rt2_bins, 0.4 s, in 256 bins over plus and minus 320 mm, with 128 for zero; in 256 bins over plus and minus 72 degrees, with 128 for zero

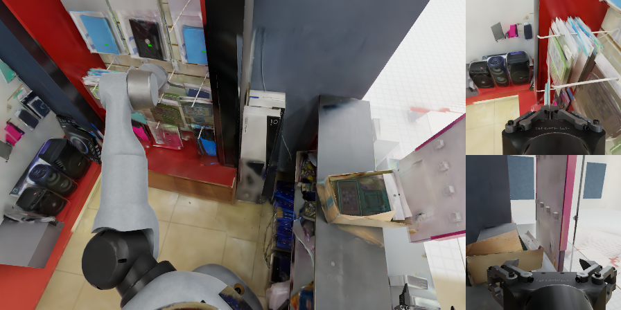R 423 -345 183, 94 24 -23, 25 -97 1, 102. L 347 897 50, -20 68 -71, 94 34 6, 3. Camera 96 19 858, 38 34 -86, 67 -74 0

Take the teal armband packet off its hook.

0 128 128 128 128 128 128 0 125 126 128 128 128 128 255
